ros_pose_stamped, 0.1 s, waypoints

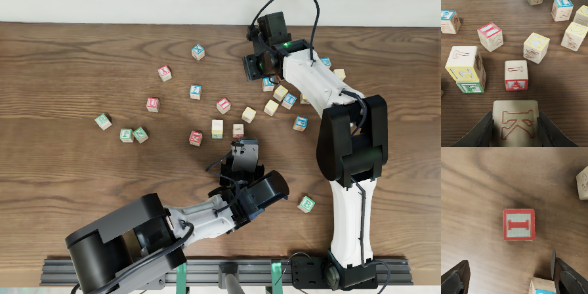R 558 -86 68, 47 16 -87, 31 -95 0, 59. L 292 -30 80, 86 -1 -51, -2 -100 -1, 29. Camera 62 34 787, 32 -2 -95, 0 -100 2
right_pose: {position: {x: 0.5583, y: -0.0856, z: 0.0679}, orientation: {x: -0.954, y: -0.151, z: -0.255, w: 0.042}}
right_gripper: {position: 0.0586}
left_pose: {position: {x: 0.2922, y: -0.0300, z: 0.0796}, orientation: {x: -0.868, y: 0.013, z: -0.496, w: 0.001}}
left_gripper: {position: 0.0295}

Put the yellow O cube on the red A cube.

right_pose: {position: {x: 0.5584, y: -0.0860, z: 0.0679}, orientation: {x: -0.954, y: -0.151, z: -0.255, w: 0.042}}
right_gripper: {position: 0.0591}
left_pose: {position: {x: 0.3001, y: -0.0306, z: 0.0854}, orientation: {x: -0.863, y: 0.001, z: -0.506, w: 0.002}}
left_gripper: {position: 0.0137}
